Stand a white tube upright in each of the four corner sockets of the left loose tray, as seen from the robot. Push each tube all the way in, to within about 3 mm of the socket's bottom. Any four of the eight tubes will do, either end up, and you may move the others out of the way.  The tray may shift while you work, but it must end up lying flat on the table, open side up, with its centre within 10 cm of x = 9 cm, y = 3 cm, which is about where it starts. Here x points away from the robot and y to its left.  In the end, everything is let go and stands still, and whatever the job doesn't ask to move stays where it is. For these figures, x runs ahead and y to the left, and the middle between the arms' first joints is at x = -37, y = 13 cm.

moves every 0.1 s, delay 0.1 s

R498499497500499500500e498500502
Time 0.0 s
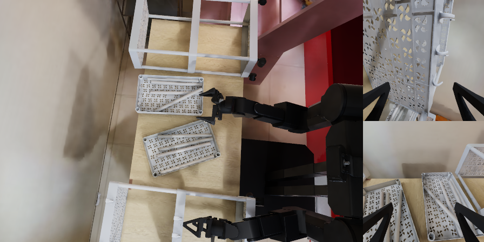C575 R520769341407533513512496599099e636783338 L509773224408538510462407503099e619785216

R491493488499496502500e490499506
R484487479498492503500e482497513
R475480467497488504500e471494522
R469476460498485505500e461491528
R470478452498482503500e456486532
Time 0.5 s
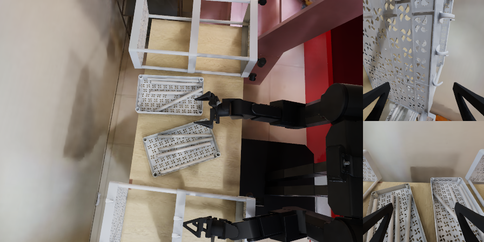C575 R513763330404529498498501600099e628780346 L509773224408538510462407503099e619785216

R473483450499481501500e453481535
R476486449501480499500e450474538
R480494453503480496500e449467540
R484503460505481494500e450461541
R489513472507484490500e454455540
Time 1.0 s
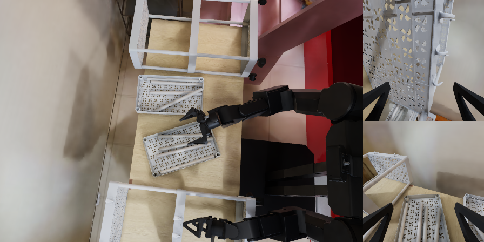C575 R503757306412533465465505593099e606767364 L509773224408538510462407503099e619785216

R493523487509488487500e458449539
R495529503511492485500e463445538
R497535521513495484500e470442535
R498537538514500483500e477442532
R499537555515505482500e484442529
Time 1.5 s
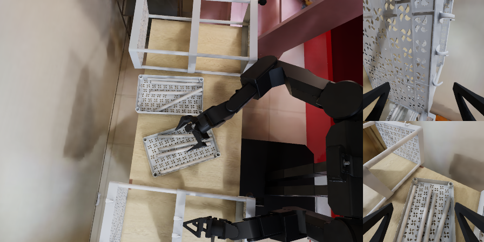C575 R503772308431560461454504588099e590742382 L509773224408538510462407503099e619785216

R502533565514508483500e489444526
R504528575513511484500e496447524
R508524580512514485500e501451521
R510518580511515487500e504457518
R513512573510514489500e506463515
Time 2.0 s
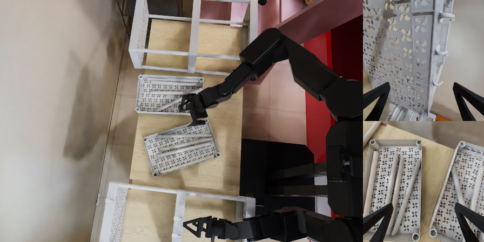C575 R508786341448584485472499596099e588718393 L509773224408538510462407503099e619785216

R513508566508514491500e507469512
R512505555506512493500e507475509
R509502542505509495500e506482506
R504500526503505497500e504489504
R500498512e501494501
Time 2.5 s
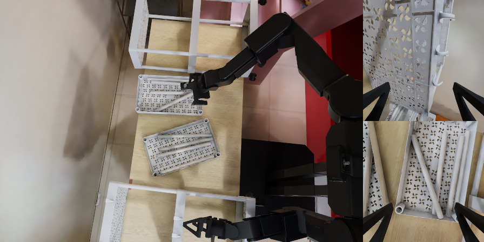C575 R514789364457590501488493599099e591707398 L509773224408538510462407503099e619785216

R498498506
R498498504
R498498504
R498498504
R498498504
R498498504
R498498504
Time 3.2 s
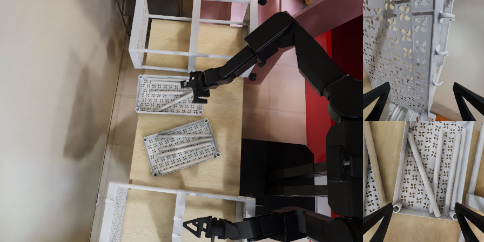C575 R514789365458591502489493599099e591706398 L509773224408538510462407503099e619785216

R499499503
hold
hold
hold
R499501502501499495460
R498502501503497490460
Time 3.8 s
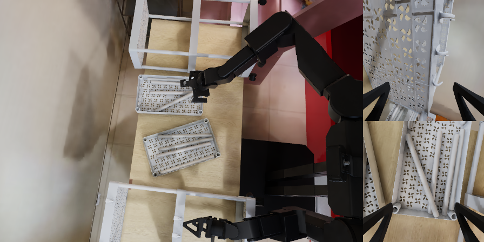C575 R515789366461592502488493599085e589705397 L509773224408538510462407503099e619785216

R493503502505496488460
R490505496505494486460
R490507495505494486475
R489508500505495486491
R491510501505495485500
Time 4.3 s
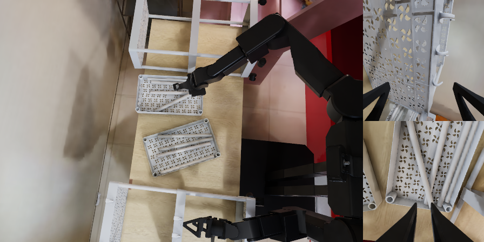C575 R514792367487599507477490597022e580704392 L509773224408538510462407503099e619785216

R490511502506496486500
R491512500506496486500
R491513499505496485500
R491513500505496485500
R490512501506496486500
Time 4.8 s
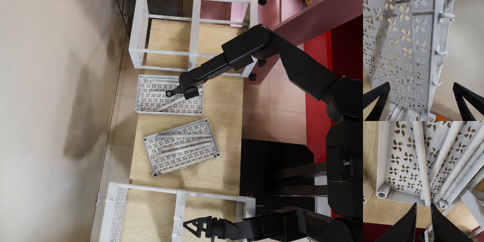C575 R512797368515598516465490593022e568706381 L509773224408538510462407503099e619785216

R493508501504498492500
R495510500503499495500
R499511498502498493500e484504477
R499512499503498492500e482505473
R497507497504497495500
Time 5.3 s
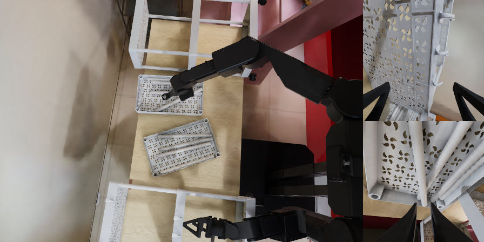C575 R512802370529593522460491591022e560708371 L509773224408538510462407503099e619785216

R494504496
R498507497500499499500
R500509496
R500509492
R502509492e495504490
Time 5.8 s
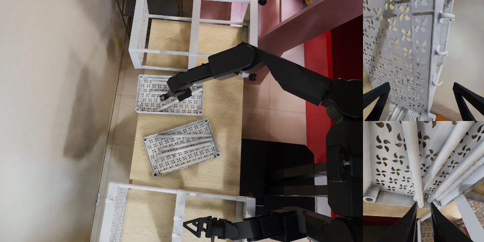C575 R509801371529593523460490591022e557709367 L509773224408538510462407503099e619785216

R503509493
R503506496
R501505493
R501505493
R501505493
R501505493
R501505493
R501505493
R501505493
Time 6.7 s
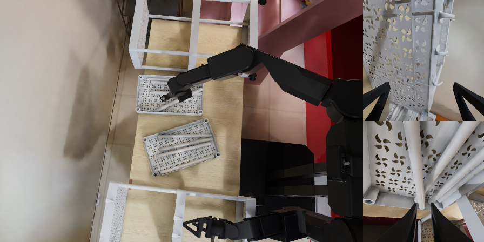C575 R510803370530593523460491591022e556709365 L509773224408538510462407503099e619785216

R500503495
R501502497
R502502499
R502502499
R502502499
R502502499
R502502499
R502502499
R502502499
R502502499
R502502499
R502502499
R501502499
R501501500
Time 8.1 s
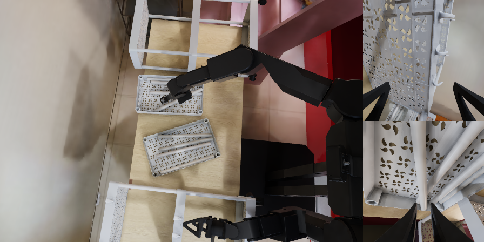C575 R509804369530593523459491591022e556710364 L509773224408538510462407503099e619785216

hold
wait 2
R501508501500498500500
R502517502500497500500
R503522503
R501520503
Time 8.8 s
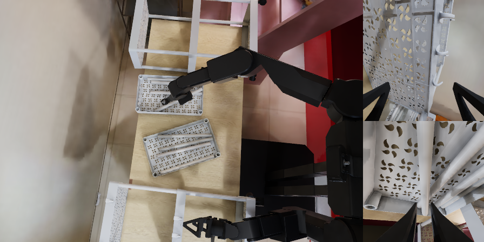C575 R511810368530593522456493590022e556713363 L509773224408538510462407503099e619785216

R497514504
R497512504
R500510504
R500506504
R498501504
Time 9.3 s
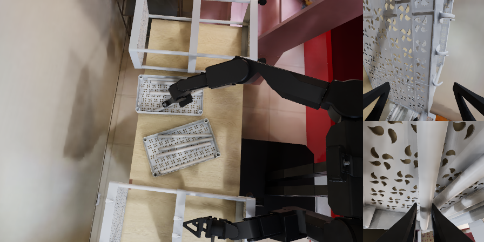C575 R511815368530593522457493590022e555718358 L509773224408538510462407503099e619785216

R498499503
R499500502501499500478
R499500501501499500478
R499500501501500500485
R499500500501500500485
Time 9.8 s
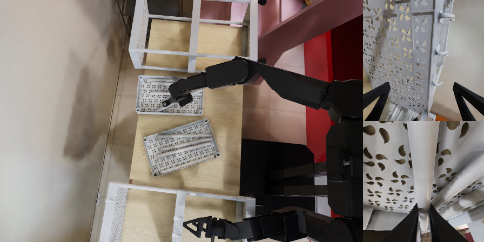C575 R510815369530593522457492590016e555718358 L509773224408538510462407503099e619785216

R499500500501500500485
R496492502499499502490
R493484504498499504490
R492471502494498510490
R493461501491497515490
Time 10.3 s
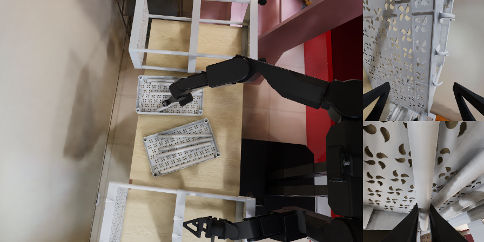C575 R510813369524595520457492590016e557715363 L509773224408538510462407503099e619785216

R491455492489496516490
R490459478488495516490
R488468463489494514490
R486472457490494512490
R484475462491496512490e507493509
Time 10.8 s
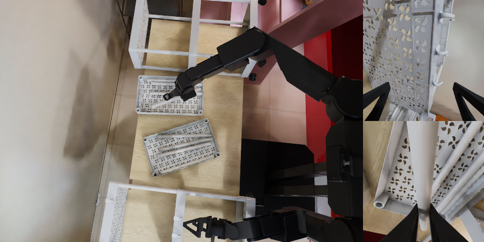C575 R506799361499600504455496589016e565703379 L509773224408538510462407503099e619785216

R483476465492497512490e506495507
R485480466492498511490
R487483464493497510490
R490486472495497507490
R490487471495497508490
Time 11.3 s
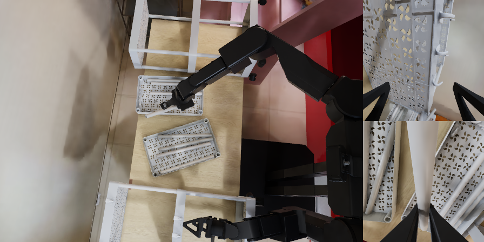C575 R500792347483598493453499588016e566702380 L509773224408538510462407503099e619785216

R486487467494498510490
R486485457493496510490
R491491466495496507490
R493493466495496507490
R490493466494498509490
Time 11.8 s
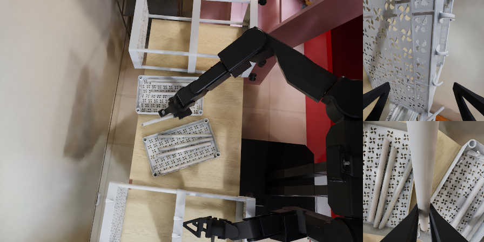C575 R493788335467593485453498588016e565703378 L509773224408538510462407503099e619785216

R489491457492496509490
R493492465494496506490
R493492468495497507490
R489491467494498510490
R489491458492496510490
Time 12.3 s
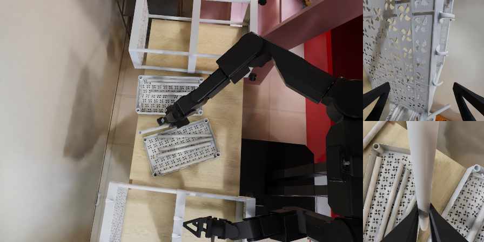C575 R487785322454585476451499587016e562707375 L509773224408538510462407503099e619785216

R495494465495496506490
R494494468495497506490
R489491466494498509490
R488492459493497510490
R492494470495497506490
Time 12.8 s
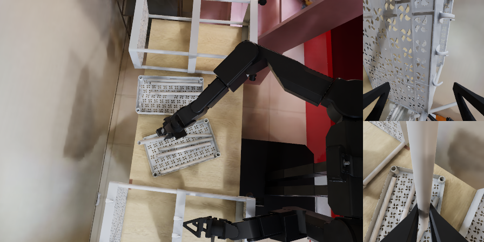C575 R482783304443574465447500585016e559711369 L509773224408538510462407503099e619785216

R491495475495499506490
R485493473494500509490
R484495467494499510490
R490496473496499506490
R489497477495500506490
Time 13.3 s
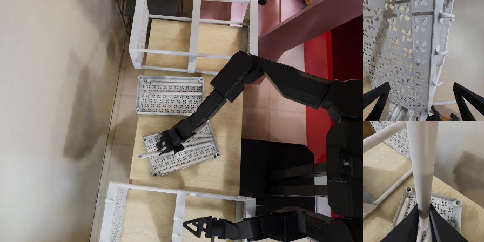C575 R479781289437563455443501582016e556716361 L509773224408538510462407503099e619785216

R483495476493500510490
R483498474494500509490
R491500478497500505490
R490499484496500506490
R488499488495500509490
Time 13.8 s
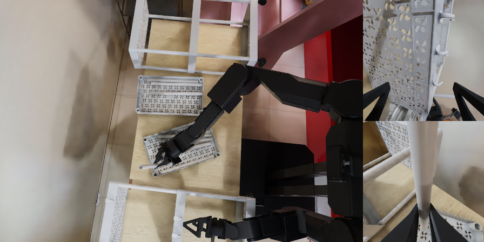C575 R474780278430550449442501581016e553721354 L509773224408538510462407503099e619785216

R488503489496501507490
R493504488496500505490
R493500493497501504490
R493500498498501505490
R493501498497500506490
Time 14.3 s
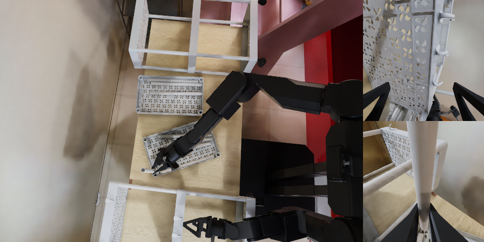C575 R471780273425537446441500581016e553726348 L509773224408538510462407503099e619785216

R494504496496500505490
R495505496497501504490
R495505499499501503490
R496504501
R495502502
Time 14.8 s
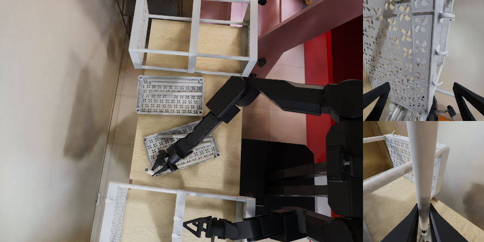C575 R470783271423530443441500580016e553729346 L509773224408538510462407503099e619785216

R496501501
R497500500
R498500499
R498500500
R498500500
R498499500
R498499500
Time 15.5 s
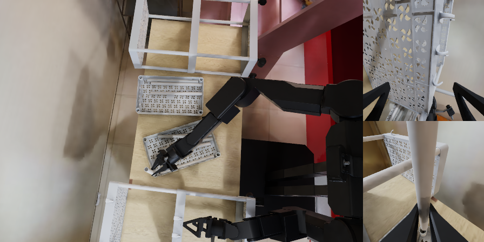C575 R470784271423530444441500581016e553729345 L509773224408538510462407503099e619785216

R498499500
R498499500
R498499500
R498499500
R498498500
R498499500
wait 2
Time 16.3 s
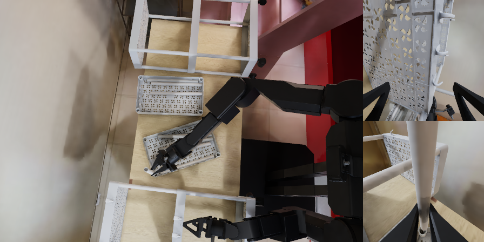C575 R469784271423530444441499581016e553730345 L509773224408538510462407503099e619785216

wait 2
R501501500
R503504500
R506508499
R506509499
R505507498
R503507499
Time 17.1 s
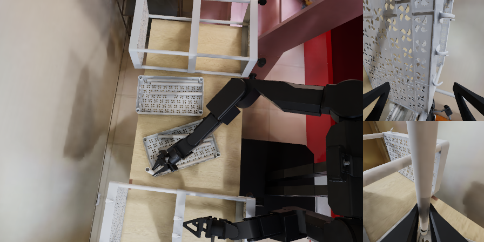C575 R471786271423530444441500581016e554731345 L509773224408538510462407503099e619785216

R502510499
R502511500
R501511501
R500508501
R500507501
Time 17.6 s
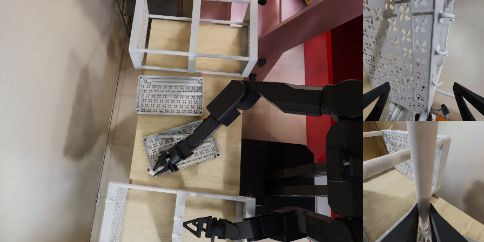C575 R471789271423529444441500581016e554733343 L509773224408538510462407503099e619785216

R501507500
R502508500
R501507500
R501506500
R501506501
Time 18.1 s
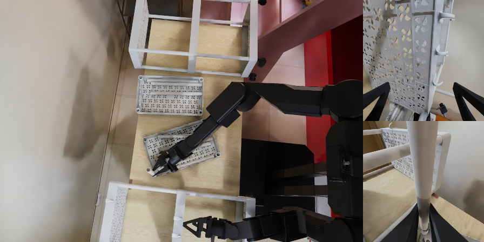C575 R470790271422529444442500581016e554734342 L509773224408538510462407503099e619785216

R502507500
R502509501
R503512501
R503514502
R503512502
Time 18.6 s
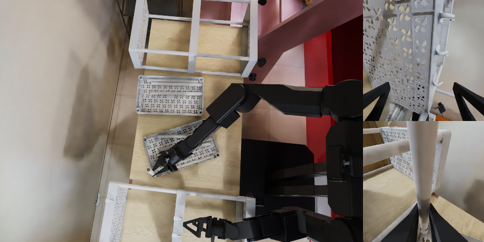C575 R470792271422528444441500581016e554734341 L509773224408538510462407503099e619785216

R504513503502500498490
R505514504502500497490
R505514504502500497490
R506516504502501497490
R506518505503501497490
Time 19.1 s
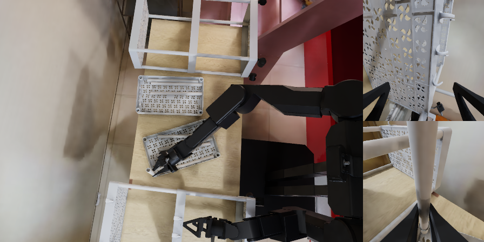C575 R470793271422529444441500581016e554735340 L509773224408538510462407503099e619785216

R508521505503500496490
R507520506502500496490
R507519506503501497490
R507521507503501496490
R508521506503500496490
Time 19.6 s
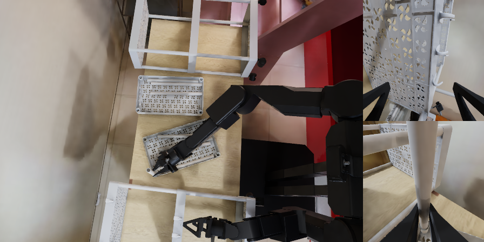C575 R470794271422529444442500581016e554735340 L509773224408538510462407503099e619785216

R508521507503500496490
R508521507503501496490
R508521507503501496490
R509521506503500496490
R508521506503500496490
R508521507503501496490
R508521507503501496490
R509520506503500496490
R504511503502500498490
R500502500500500500490
R500501500500500500522
R500500501500500499522
R501499502500500499519
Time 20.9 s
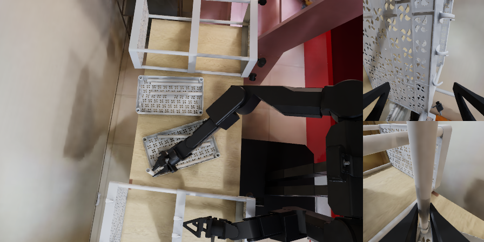C575 R470794271422529444442500581025e554735340 L509773224408538510462407503099e619785216

R502498503
R507497505
R512496506
R518495511502501494500
R521495514503502489500
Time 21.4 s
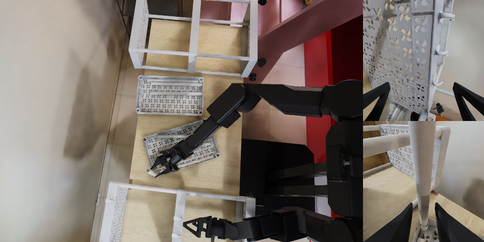C575 R472795275422534448444499583036e556734344 L509773224408538510462407503099e619785216

R525487511502502487500
R525484511503503485500
R524478511503502486500
R521475514503502487500
R522480516503502486488
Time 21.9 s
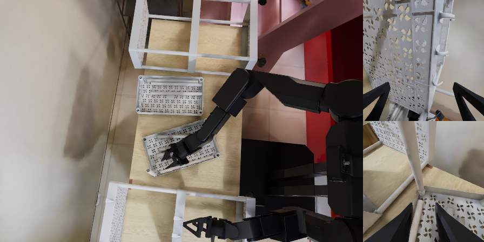C575 R485795284432560459453507588036e558730357 L509773224408538510462407503099e619785216

R523484517503503486488
R522486518504504485493
R522487518504503485500
R521487518504503486500
R522489520505504486500
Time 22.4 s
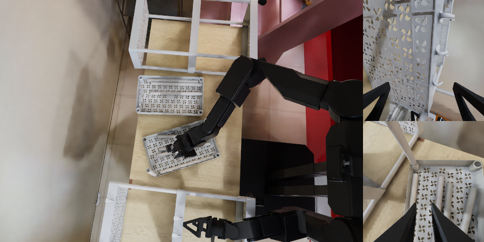C575 R496793294450581470465513593024e560722364 L509773224408538510462407503099e619785216

R523491520505503485500
R523492520505503485500
R522492523506504485500
R523493523506504485500
R523494522505504485500
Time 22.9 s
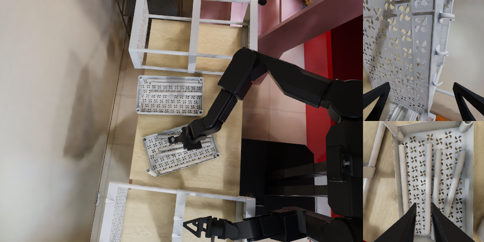C575 R507793303472594481477512596024e560717368 L509773224408538510462407503099e619785216

R523495522505504484500
R522501524506504485500
R521505524506504485500
R520515524506505484500
R512518523507506487500
